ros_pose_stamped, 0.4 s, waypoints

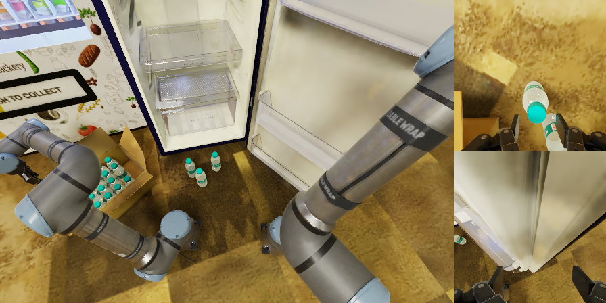R 151 -451 723, 48 1 -88, -1 -100 -2, 88. L 179 927 185, 0 0 -100, 61 79 0, 52. Camera -179 -5 1087, 52 4 -85, 5 -100 -1
right_pose: {position: {x: 0.1510, y: -0.4508, z: 0.7231}, orientation: {x: -0.969, y: 0.007, z: -0.248, w: 0.006}}
right_gripper: {position: 0.0876}
left_pose: {position: {x: 0.1792, y: 0.9273, z: 0.1850}, orientation: {x: -0.321, y: -0.947, z: -0.001, w: 0.002}}
left_gripper: {position: 0.0518}

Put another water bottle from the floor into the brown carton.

left_pose: {position: {x: 0.1788, y: 0.9276, z: 0.1543}, orientation: {x: -0.322, y: -0.947, z: -0.002, w: 0.002}}
left_gripper: {position: 0.0517}
